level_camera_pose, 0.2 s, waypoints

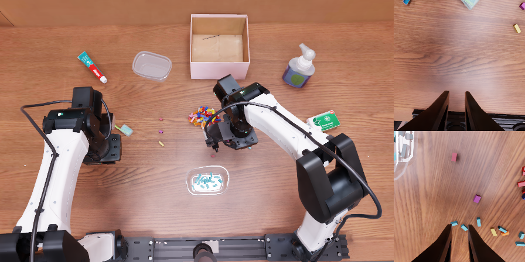R 114 838 274, 2 100 -4, -29 5 96, 17. L -232 769 202, 1 100 -1, 100 -1 6, 19. Camera 909, 0 94 34, 100 0 0
R529709318502600496471505596017 L442692300501600499600499506019

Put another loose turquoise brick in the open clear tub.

R531711323502600499461502592017 L442692300501600499600499506020
